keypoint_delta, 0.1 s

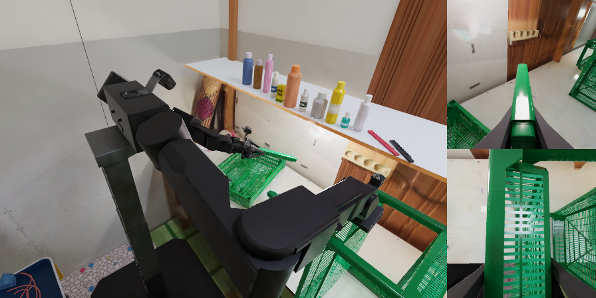R 371 528 432, 41 86 30, 60 0 -80, 56. L 175 610 870, 98 18 -12, -11 -10 -99, 20. Camera 900, 0 56 83, 100 0 0

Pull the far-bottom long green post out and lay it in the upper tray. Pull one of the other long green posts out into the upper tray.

R500499515521500469473501534 L482512508506511549496507509
